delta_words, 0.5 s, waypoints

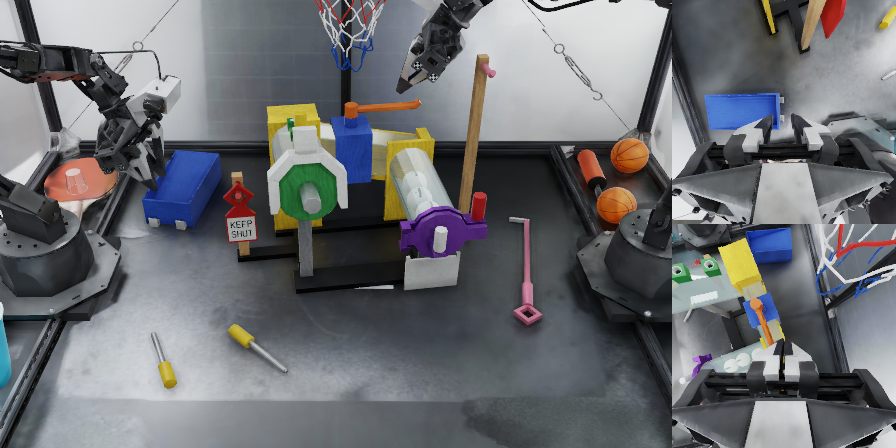R 106 490 1056, -55 83 12, 22 0 98, 0. L -298 619 982, 35 93 2, -18 8 -98, 31. Camera 729, 0 59 81, 100 0 0

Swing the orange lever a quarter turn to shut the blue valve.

R left 2 up 11 near 1 tipaway 1 tipleft 1 L left 2 down 20 away 9 tipnear 3 close 1
